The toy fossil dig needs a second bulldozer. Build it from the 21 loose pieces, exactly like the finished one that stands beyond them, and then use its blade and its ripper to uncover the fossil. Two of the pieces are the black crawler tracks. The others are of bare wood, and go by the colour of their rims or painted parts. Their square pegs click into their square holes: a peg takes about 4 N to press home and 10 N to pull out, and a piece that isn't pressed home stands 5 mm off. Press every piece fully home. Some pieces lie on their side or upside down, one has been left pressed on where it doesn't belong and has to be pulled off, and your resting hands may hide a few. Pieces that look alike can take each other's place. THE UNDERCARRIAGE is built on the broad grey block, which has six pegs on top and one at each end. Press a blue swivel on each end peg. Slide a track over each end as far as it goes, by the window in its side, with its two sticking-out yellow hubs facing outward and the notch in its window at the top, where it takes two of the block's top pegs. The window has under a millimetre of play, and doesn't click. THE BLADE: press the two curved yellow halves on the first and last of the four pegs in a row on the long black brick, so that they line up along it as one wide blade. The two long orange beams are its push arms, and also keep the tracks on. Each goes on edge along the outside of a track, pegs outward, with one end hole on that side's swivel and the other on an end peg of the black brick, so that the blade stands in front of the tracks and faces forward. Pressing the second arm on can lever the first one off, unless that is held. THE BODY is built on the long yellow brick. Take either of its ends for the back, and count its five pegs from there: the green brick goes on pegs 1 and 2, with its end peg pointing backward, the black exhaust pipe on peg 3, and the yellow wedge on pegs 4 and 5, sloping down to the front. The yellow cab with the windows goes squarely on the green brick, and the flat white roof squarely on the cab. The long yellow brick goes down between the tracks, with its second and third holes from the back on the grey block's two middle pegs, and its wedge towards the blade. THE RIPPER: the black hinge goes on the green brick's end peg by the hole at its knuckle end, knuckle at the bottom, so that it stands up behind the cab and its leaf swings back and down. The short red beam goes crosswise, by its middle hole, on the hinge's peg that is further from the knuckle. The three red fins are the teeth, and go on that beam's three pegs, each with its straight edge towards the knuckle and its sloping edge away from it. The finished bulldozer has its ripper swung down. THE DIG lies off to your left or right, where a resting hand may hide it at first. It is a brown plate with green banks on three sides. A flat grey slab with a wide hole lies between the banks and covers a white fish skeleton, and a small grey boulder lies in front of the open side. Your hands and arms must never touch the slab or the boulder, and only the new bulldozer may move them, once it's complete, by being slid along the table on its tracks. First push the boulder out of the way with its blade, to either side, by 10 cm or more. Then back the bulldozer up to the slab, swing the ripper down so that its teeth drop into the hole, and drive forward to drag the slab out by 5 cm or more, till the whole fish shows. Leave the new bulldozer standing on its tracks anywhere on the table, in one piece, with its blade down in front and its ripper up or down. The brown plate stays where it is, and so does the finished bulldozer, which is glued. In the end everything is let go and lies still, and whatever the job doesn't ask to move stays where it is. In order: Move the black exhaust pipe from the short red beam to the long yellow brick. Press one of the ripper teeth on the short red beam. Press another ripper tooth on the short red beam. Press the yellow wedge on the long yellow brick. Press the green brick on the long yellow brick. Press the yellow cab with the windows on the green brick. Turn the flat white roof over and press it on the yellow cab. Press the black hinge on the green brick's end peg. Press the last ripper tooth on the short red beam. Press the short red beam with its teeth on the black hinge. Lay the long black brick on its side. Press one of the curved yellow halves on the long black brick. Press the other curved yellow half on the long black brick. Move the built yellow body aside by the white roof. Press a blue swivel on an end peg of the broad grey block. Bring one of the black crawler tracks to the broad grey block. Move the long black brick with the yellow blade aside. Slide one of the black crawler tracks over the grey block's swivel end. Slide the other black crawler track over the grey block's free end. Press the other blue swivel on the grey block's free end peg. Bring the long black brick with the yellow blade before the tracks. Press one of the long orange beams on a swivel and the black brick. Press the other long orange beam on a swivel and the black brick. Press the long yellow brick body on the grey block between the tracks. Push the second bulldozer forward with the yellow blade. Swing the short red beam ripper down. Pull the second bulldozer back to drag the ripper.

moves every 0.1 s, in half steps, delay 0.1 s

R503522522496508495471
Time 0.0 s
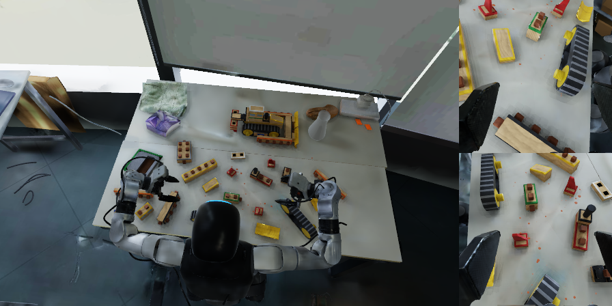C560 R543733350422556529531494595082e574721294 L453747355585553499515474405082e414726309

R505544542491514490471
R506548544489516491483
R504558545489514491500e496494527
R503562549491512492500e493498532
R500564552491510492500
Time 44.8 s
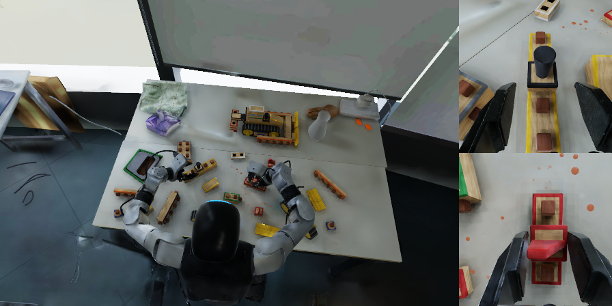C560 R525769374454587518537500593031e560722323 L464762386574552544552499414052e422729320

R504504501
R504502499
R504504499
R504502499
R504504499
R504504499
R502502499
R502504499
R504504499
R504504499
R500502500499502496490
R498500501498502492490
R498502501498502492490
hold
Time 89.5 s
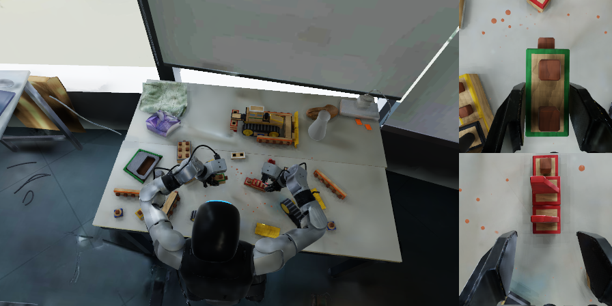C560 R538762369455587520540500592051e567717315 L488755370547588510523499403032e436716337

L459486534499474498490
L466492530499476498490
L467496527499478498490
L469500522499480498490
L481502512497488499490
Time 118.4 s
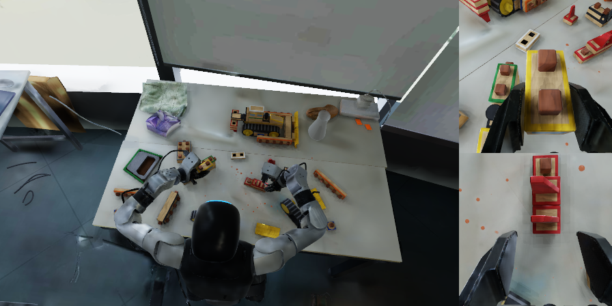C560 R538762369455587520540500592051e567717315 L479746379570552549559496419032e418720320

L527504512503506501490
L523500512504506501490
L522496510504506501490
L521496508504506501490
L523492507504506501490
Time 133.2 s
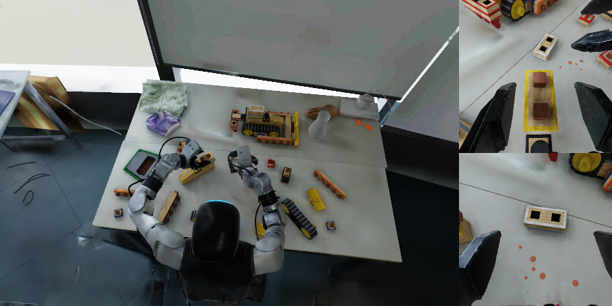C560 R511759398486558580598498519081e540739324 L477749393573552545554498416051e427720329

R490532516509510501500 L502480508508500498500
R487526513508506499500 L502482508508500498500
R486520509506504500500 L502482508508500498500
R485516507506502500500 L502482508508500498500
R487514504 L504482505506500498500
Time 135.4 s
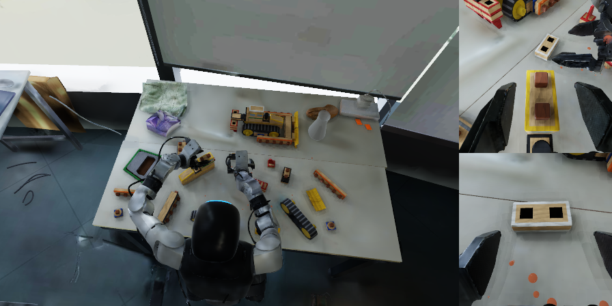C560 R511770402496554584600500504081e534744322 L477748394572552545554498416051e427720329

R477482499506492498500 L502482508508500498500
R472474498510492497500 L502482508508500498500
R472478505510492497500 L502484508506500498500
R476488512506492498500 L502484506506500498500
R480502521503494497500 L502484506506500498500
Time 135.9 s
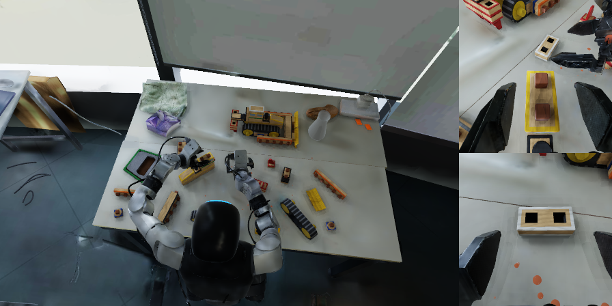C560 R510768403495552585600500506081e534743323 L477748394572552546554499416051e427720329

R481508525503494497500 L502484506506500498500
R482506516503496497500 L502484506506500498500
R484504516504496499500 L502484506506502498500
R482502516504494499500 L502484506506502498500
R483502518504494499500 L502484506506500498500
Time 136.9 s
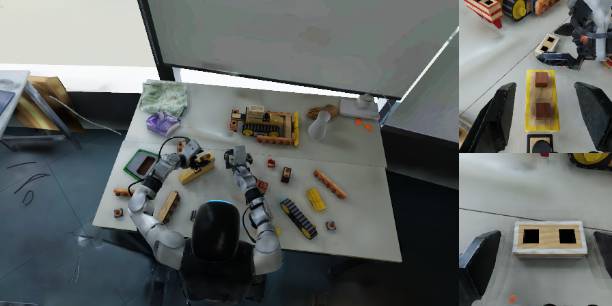C560 R509773410495552585600500506081e529738328 L477748394572552546554499416051e427720329

R483494507503494497500 L502482508505500496500
R483492507505494496500 L501482508505500496500
R483492506505494496500 L502482508508500498500
R484488503505494496460 L502482508508500498500
R482486504506494498460 L504480507508500498500
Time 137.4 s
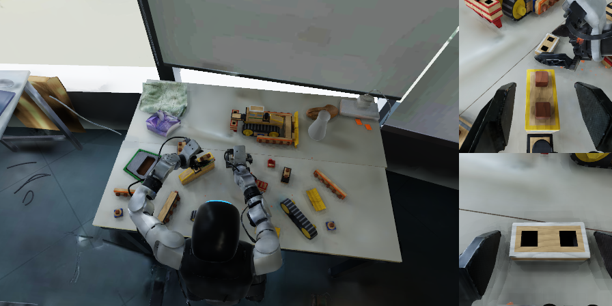C560 R510774411495553585600500506074e527736329 L477749394572552545554498416051e427720329

R482486504506494498460 L504482505508502498500
R484488503505494496460 L504482505505502496500
R484488503505494496460 L502482506505502496500
R484488501503494497460 L502482508506500498500
R484488501503494497490 L502482508508500498500
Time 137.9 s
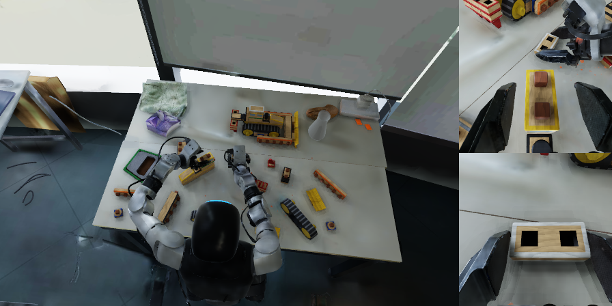C560 R509774411495552585600500506063e527736329 L477748394573552545554498416051e427720329

R482488502503494497490 L502482508508500498500
R482486504506494498490 L504482507508500498500
R482488504506494498490 L504482505506500498500
R482486504506494498490 L504482505506502498500
R484488503506496498490 L504484505505502496500
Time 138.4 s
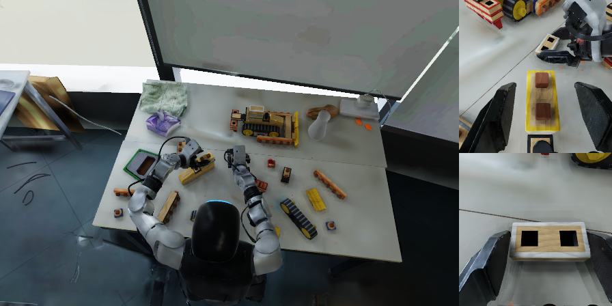C560 R509774411495552585600500506063e527736329 L477748394572552546554499416051e427720329

R484488503506494498490 L502482506508500498500
R484488503505494496490 L502482508508500498500
R484488501503494497490 L504482505508500498500
R484490501503494497490 L502484506505500496500
R484490501503494497490 L504484505505500496500
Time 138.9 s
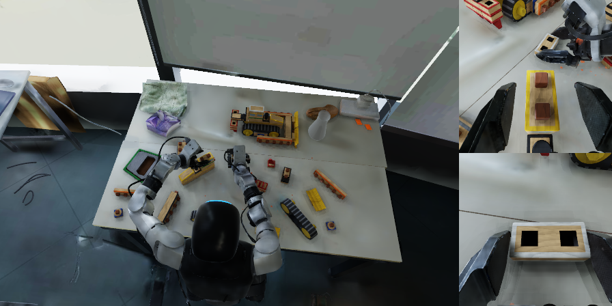C560 R509774411495552585600500506063e527736329 L477748394572552546554499416051e427720329

R484488503506494498490 L502484506505500496500
R484488503505494496490 L502484508506500498500
R484486503505494496490 L502484508506502498500
R484488503505494496490 L502484506506500498500
R484488503505494496490 L502484506506500498500
R484488503505494496490 L502482506508500498500
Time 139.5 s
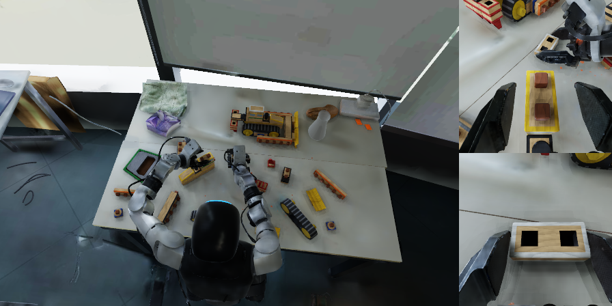C560 R509774411495552585600500506063e527736329 L477748394572552545554498416051e427720329

R484488503503494497490 L502484506506500498500
R484488503505494496490 L502484506506500498500
R486490502 L500484506506500498500
R488492502 L502482508508500498500
R487492500 L502482508507502496500
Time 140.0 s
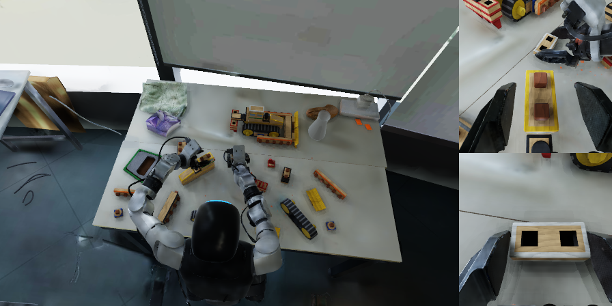C560 R509773411495552586600499507063e527736329 L477748394572552546554499416051e427720329

R487480500 L480462509507502496500
R487468500 L456442512506500498500
R489468499 L452438513506498498500
R492456507508496491490 L444446514506500498500
R494442514516494484490 L433456515505500496500
R497436518520492479490 L430458518508500498500
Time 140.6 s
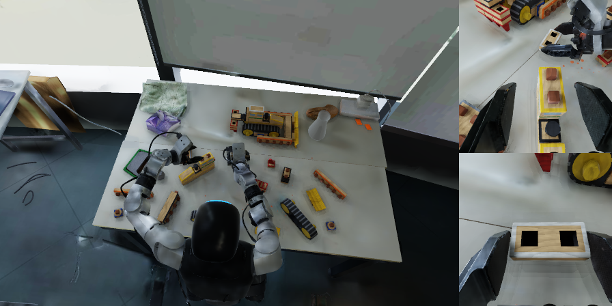C560 R509767412496549587600496507063e529736329 L469741394573551545553497415051e425716329

R495426518526490475490 L425478516508498499500
R493420519527490472490 L423494514506500500500
R492430515524490476490 L433498513507500502500
R490426516524490476490 L457500510505498503500
R490420516527490472490 L485494505507500502500
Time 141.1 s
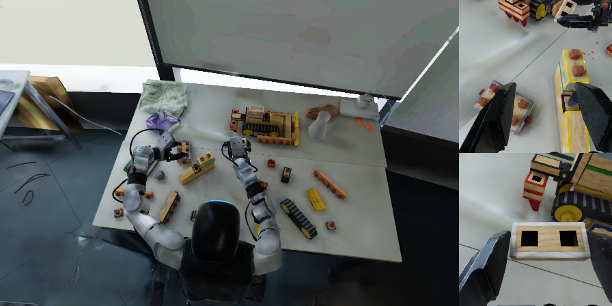C560 R510754416498536593597479510063e531733331 L454739397573550546554497416051e425714329

R492432513522492478490 L497490503507502502500
R489430510524492476490 L497490503
R486422509527490472490 L497492503
R487432506524492476490 L497492503
R482432504524492476490 L497490505
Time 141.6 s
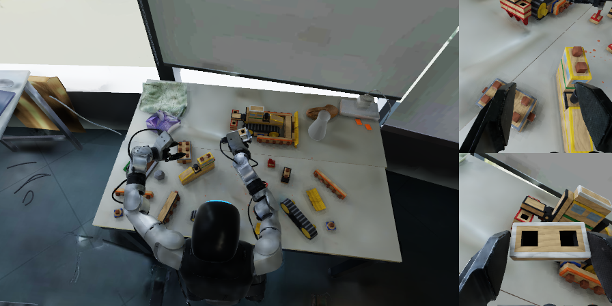C560 R510739419499520598591460510063e533730332 L453739397573550546554498416051e425714329

R478422503527490472490 L497492505
R484434503522492478490 L497492503
R481434500524492477490 L499490504
R476426497527490474490 L501490504
R480434498522490478490 L501490504
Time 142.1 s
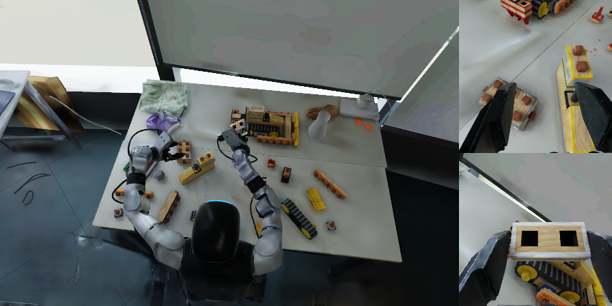C560 R508727420496506600583445506063e534726334 L453740397573550546554498416051e425714329

R475434495524490477490 L499490504
R470428493527488474490 L501490502
R465414488534488468490 L501490502
R462412485535486466490 L501490504
R456418481535486466490 L499490503
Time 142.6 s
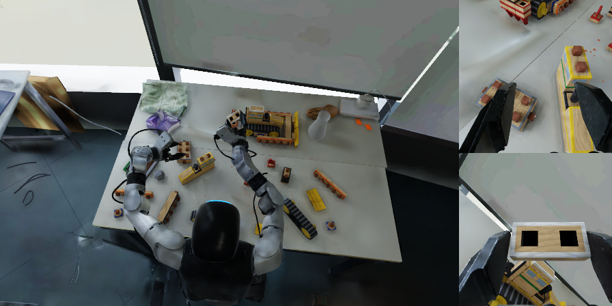C560 R504712419488488599570429500063e536722335 L453740397573550546554498416051e425714329

R457422478533486466490 L497490503
R454428475533486466490 L497490503
R455430472533486466490 L497492503
R452438469533486466490 L497490505
R452442467533486466490 L497490505
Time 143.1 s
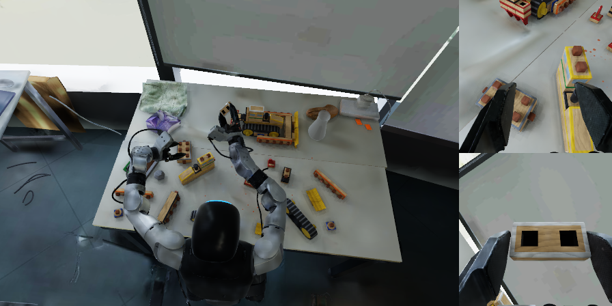C560 R495697415473470592551415488063e537716336 L453740397573550546554498416051e425714329

R450450463531484467490 L499492504
R452454463531484467490 L501490504
R466470473522490478490 L501490504
R469476476519492479490e500496500 L501490502
R471478476519492481490 L501490502
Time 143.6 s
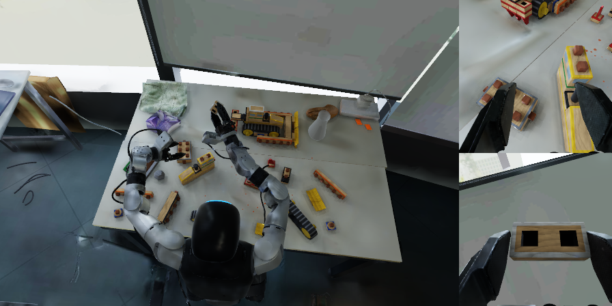C560 R486689409457461581533409475063e538712336 L453740397573550546554498416051e425714329

R471472474519490481490 L501490502
R482480483513494487490 L499492503
R487484485511496490490 L499492503
R487486485511496490490 L499492503
R486484483511494490490 L499490503
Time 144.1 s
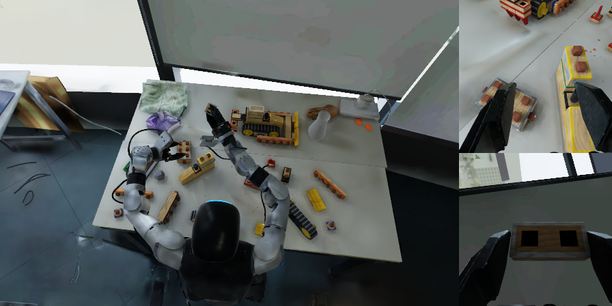C560 R481687405448460575524409468063e538711336 L453740397573550546554498416051e425714329

R487484485511496490490 L499490503
R487486485510496491490 L497490503
R487486487510496491490 L497492503
R492486488510496493490 L497492503
R496488493508498498490 L497490505
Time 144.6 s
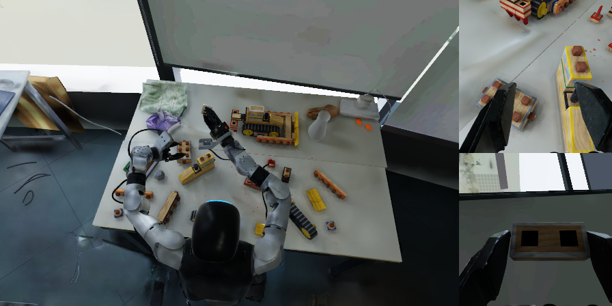C560 R478686402441460570518409463063e539710336 L453740397573550546554498416051e425714329

R501488497 L497490505
R502488499 L497490505
R503488501 L499490504
R504488501 L501490504
R504488501 L501490504
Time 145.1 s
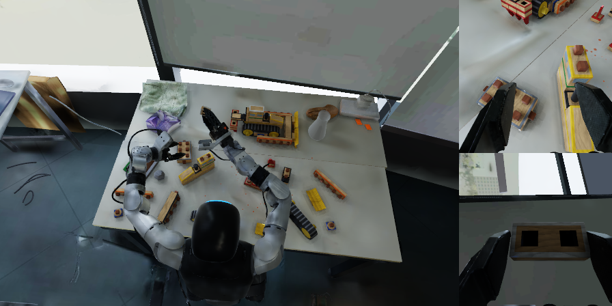C560 R477685401440459569518409462063e539709336 L452740397573550546554498416051e425714329

R504488501 L501492502
R504488501 L501492502
R504488501 L501492502
R504490501 L499494503
R504490501 L501492502
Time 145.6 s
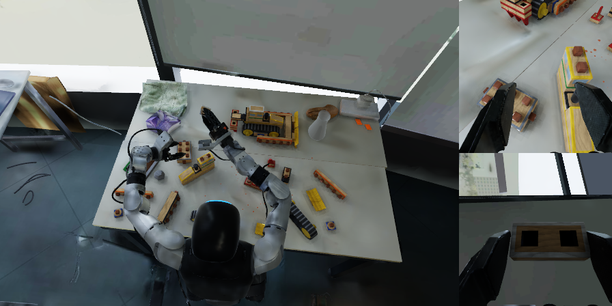C560 R477685401440459569518409461063e539709336 L453739397573550546554499416051e425714329

R504490501 L499494503
R504490501 L499494503
R504490501 L499494503
R504490501 L499494503
R504490501 L499494503
R503492501 L501494502
R503492501 L501494502
R503492501 L501494502
R502492499 L499494503
R503494501 L499494503
R503494501 L499494503
R503496501 L499494503
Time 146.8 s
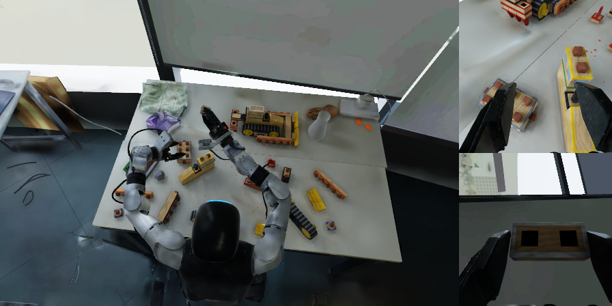C560 R477685401440458569518410461063e539709336 L453739397573550546554499416051e425714329

R500496500 L499494503
R502496499 L499494503
R500496500 L499494503
R500496500 L499494503
R502496499 L499492503
R499496498 L499494503
R502496499 L500496500
R502496499
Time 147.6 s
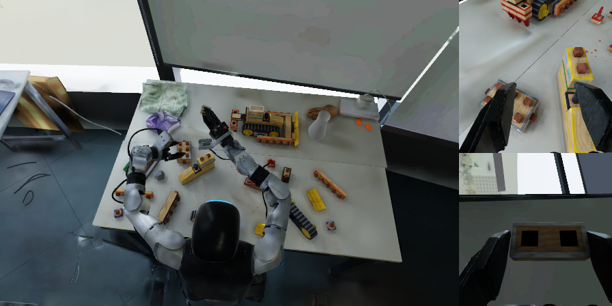C560 R478685402441458569518410461063e539709336 L453739397573550547554500416051e425714329

R500496500
R500496500
R486496483509494489490
R471496467519490475490
R461504456525486467490
